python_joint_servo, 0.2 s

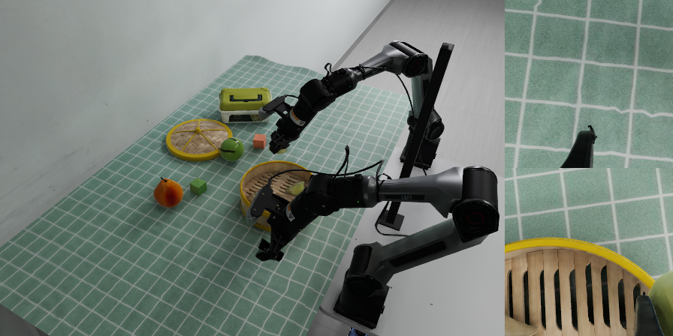R joints 52 114 -94 -25 61 70, 341 16 124, 44 -2 -90, -12 -99 -4, 25. L joints 6 54 -27 -6 39 3, 214 311 106, 46 0 -89, 10 -99 5, 83. Camera -41 859 840, 36 -67 -65, -88 -48 1
right.servo_j([0.915, 1.998, -1.647, -0.432, 1.059, 1.224])
right.gripper.move(0.025)
left.servo_j([0.108, 0.942, -0.472, -0.098, 0.679, 0.059])
left.gripper.move(0.083)

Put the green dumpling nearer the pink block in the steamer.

right.servo_j([0.976, 2.106, -1.695, -0.437, 1.022, 1.249])
right.gripper.move(0.019)
left.servo_j([0.388, 0.821, -0.311, -0.142, 0.432, 0.134])
left.gripper.move(0.096)
